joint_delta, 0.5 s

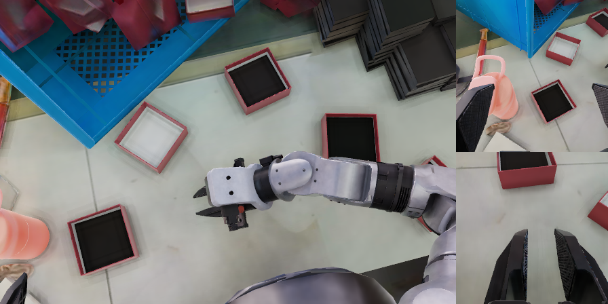R joints -47 -44 60 -17 41 25 23, 210 51 70, 5 84 -54, 100 -5 1, 21. L joints 35 63 101 -37 -58 85 -63, 163 281 265, 76 -30 -58, -35 -93 1, 82. Camera 111 34 714, 26 -6 -96, -23 -97 0

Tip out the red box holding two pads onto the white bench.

R604310443503507341594499
